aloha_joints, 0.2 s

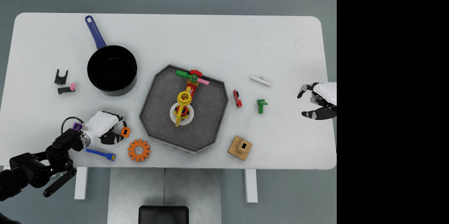R joints 34 -66 59 67 -89 42 21, 421 -393 150, -12 69 -71, 98 18 0, 41, tips -53 106 197, -55 183 186, -64 128 153, -84 130 144, -104 131 134. L joints -48 44 3 -91 79 13 6, 364 152 -33, -18 -73 -66, 97 -24 0, 32, tips 38 124 192, 44 183 195, 56 131 159, 76 135 150, 96 137 141. Camera 181 -6 993, 24 0 -97, 2 -100 0
[-0.844, 0.763, 0.051, -1.587, 1.375, 0.231, 0.105, 0.35, 0.038, 0.124, 0.192, 0.044, 0.183, 0.195, 0.056, 0.131, 0.159, 0.076, 0.135, 0.150, 0.096, 0.137, 0.141, 0.594, -1.153, 1.022, 1.168, -1.551, 0.727, 0.373, 0.42, -0.053, 0.106, 0.197, -0.055, 0.183, 0.186, -0.064, 0.128, 0.153, -0.084, 0.130, 0.144, -0.104, 0.131, 0.134]

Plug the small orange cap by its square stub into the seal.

[-0.891, 0.827, 0.037, -1.673, 1.349, 0.195, 0.137, 0.00, 0.038, 0.124, 0.192, 0.044, 0.183, 0.195, 0.056, 0.131, 0.159, 0.076, 0.134, 0.150, 0.096, 0.137, 0.141, 0.594, -1.153, 1.022, 1.168, -1.551, 0.727, 0.373, 0.47, -0.053, 0.107, 0.197, -0.055, 0.182, 0.186, -0.064, 0.128, 0.153, -0.084, 0.130, 0.144, -0.104, 0.131, 0.134]
